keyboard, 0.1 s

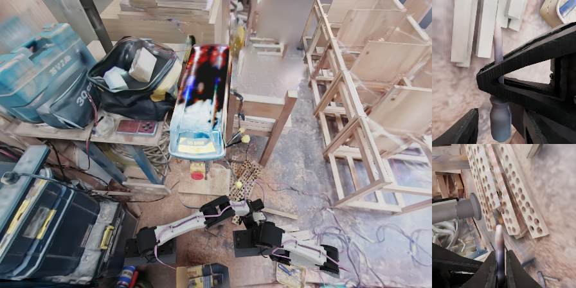R 240 1247 218, -34 50 80, 15 87 -47, 6. L 207 1232 213, 29 87 -39, 26 -46 -85, 35. Camera 1403, 0 83 55, 100 0 0

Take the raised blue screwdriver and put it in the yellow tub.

R> d2 r2 s1 x6 L> a9 r9 s1 i2 e1 j1
